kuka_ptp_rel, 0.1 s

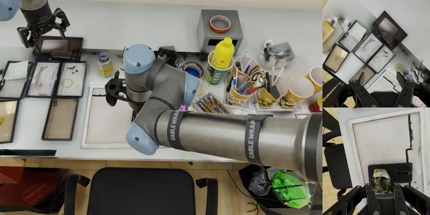R joints -28 -114 -102 -54 90 -19, 392 8 67, 0 0 -100, 99 -15 0, 43. L joints -92 -107 -90 -73 90 -44, 591 299 199, 0 0 -100, 67 -74 -1, 87. Camera -15 -19 856, 50 -5 -87, -2 -100 4

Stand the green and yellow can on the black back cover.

R: PTP_REL {A1 0.00, A2 -0.09, A3 -0.04, A4 0.13, A5 0.00, A6 0.00}
R: GRIP(3.2)
L: GRIP(87.6)
